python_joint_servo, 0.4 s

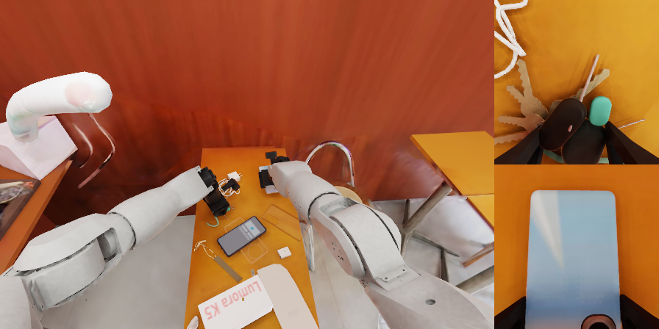R joints -53 8 22 8 -17 -34 -3, 823 -43 27, 46 7 -88, 17 -98 1, 74. L joints 53 28 -80 -53 25 42 39, 693 168 16, 11 -18 -98, -84 -54 0, 50. Torso joints -248. Base. Camera 156 59 828, 69 0 -72, 0 -100 0
right.servo_j([-0.930, 0.140, 0.385, 0.143, -0.297, -0.587, -0.052])
right.gripper.move(0.074)
left.servo_j([0.933, 0.496, -1.393, -0.919, 0.437, 0.726, 0.683])
left.gripper.move(0.050)
torso.move(-0.248)
base.move(0.000, 0.000, 0.000)

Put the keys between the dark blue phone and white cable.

right.servo_j([-0.918, 0.135, 0.385, 0.166, -0.297, -0.599, -0.057])
right.gripper.move(0.058)
left.servo_j([0.933, 0.494, -1.390, -0.916, 0.435, 0.732, 0.679])
left.gripper.move(0.040)
torso.move(-0.251)
